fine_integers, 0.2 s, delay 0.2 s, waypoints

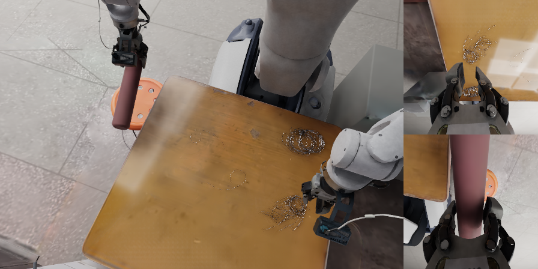R 243 -460 103, 27 6 -96, 22 -97 0, 60. L 507 187 125, 24 0 -97, 2 -100 0, 24. Camera 698 -52 816, -37 -13 -92, -34 94 0
24281,-46036,10333,-30640,-3487,-4353,6048,50734,18749,12467,31176,279,3840,2368

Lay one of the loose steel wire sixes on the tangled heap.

20548,-52821,3173,-30753,-2539,-4792,1938,50698,18721,12382,31152,274,3837,2422
